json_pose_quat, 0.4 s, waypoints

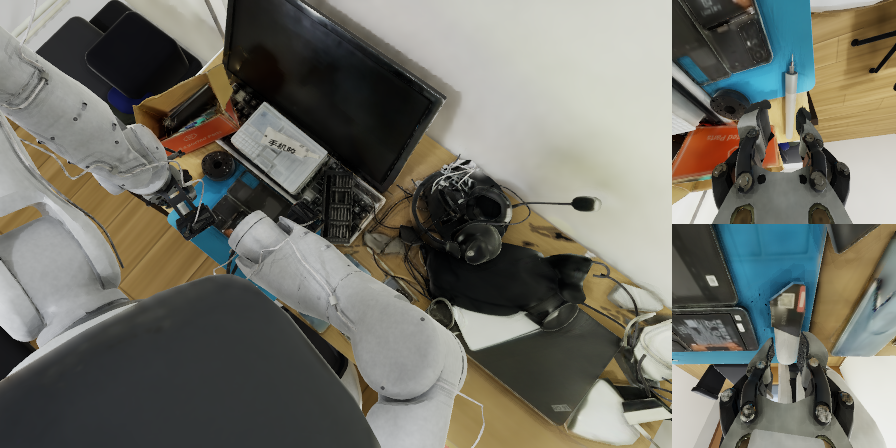R 197 156 20, 0 0 -100, 15 -99 0, 32. L 127 404 73, 1 3 -100, -100 9 0, 32. Camera 203 -11 1010, 14 16 -98, 75 -66 0
{"right": {"position": [0.197, 0.156, 0.020], "rotation": [0.001, -0.997, -0.074, -0.001], "gripper": 0.032}, "left": {"position": [0.127, 0.404, 0.073], "rotation": [0.013, -0.675, 0.737, 0.009], "gripper": 0.032}}

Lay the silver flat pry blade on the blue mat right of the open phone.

{"right": {"position": [0.196, 0.155, 0.015], "rotation": [0.001, -0.997, -0.074, 0.000], "gripper": 0.044}, "left": {"position": [0.127, 0.404, 0.072], "rotation": [0.013, -0.675, 0.738, 0.010]}}
